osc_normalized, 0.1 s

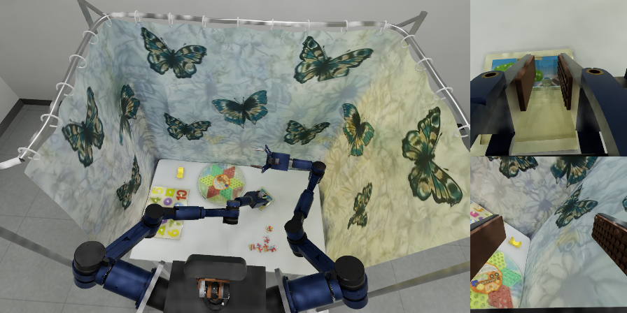R 586 -105 325, 11 99 -1, 75 -7 66, 75. L 515 -208 36, 46 -56 -69, -78 -63 -1, 21. Camera -146 -44 1390, 57 2 -82, 6 -100 2

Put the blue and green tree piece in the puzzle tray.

[0.000, 0.000, 0.000, 0.000, 0.000, 0.000, -1.00, 0.022, 0.006, 0.002, 0.001, 0.006, 0.010, 0.52]
